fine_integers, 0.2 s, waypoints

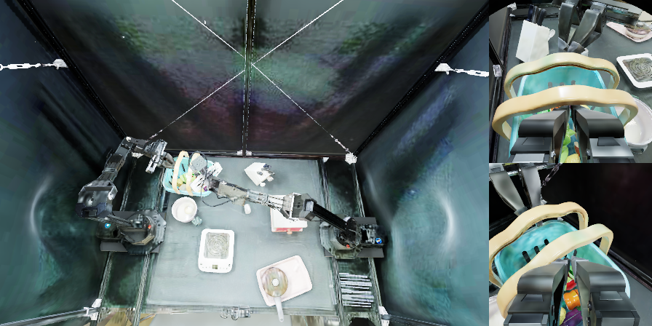R 241 216 216, 60 61 -52, 71 -70 0, 0. L 257 310 209, -21 -82 -53, -97 23 3, 0. Camera -208 12 1220, 44 -1 -90, 2 -100 2
24099,21566,21596,-22648,-9452,-12687,0,25691,31043,20934,13887,-17371,7398,0

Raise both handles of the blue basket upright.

24019,21533,21554,-22670,-9447,-12637,0,25693,31056,20932,13885,-17350,7395,0
